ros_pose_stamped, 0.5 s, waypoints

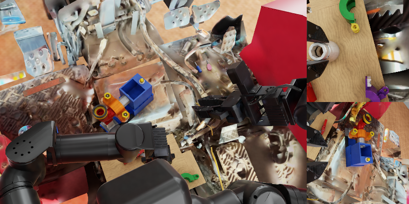R 312 -273 340, 54 47 -70, 46 -86 -22, 29. L 239 -108 110, 0 0 -100, 26 97 0, 36. Camera 7 4 1167, 41 -16 -90, -38 -93 0
right_pose: {position: {x: 0.3121, y: -0.2729, z: 0.3402}, orientation: {x: -0.904, y: -0.183, z: -0.336, w: 0.191}}
right_gripper: {position: 0.0294}
left_pose: {position: {x: 0.2393, y: -0.1078, z: 0.1101}, orientation: {x: 0.130, y: 0.992, z: 0.000, w: 0.002}}
left_gripper: {position: 0.0356}

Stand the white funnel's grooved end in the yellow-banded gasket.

right_pose: {position: {x: 0.3165, y: -0.2710, z: 0.3412}, orientation: {x: -0.889, y: -0.220, z: -0.355, w: 0.187}}
right_gripper: {position: 0.0306}
left_pose: {position: {x: 0.2393, y: -0.1085, z: 0.1286}, orientation: {x: 0.132, y: 0.991, z: -0.001, w: 0.004}}
left_gripper: {position: 0.0000}
